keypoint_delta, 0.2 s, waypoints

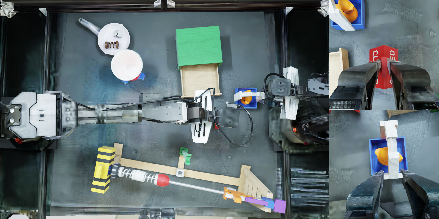R 303 766 98, -55 83 4, 10 1 100, 24. L 138 753 23, 54 84 -5, -7 -1 -100, 7. Camera 846, -2 100 7, 100 2 0

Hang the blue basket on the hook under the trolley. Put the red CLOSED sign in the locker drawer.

R484484498515502488498501440 L483471571512493521508493507
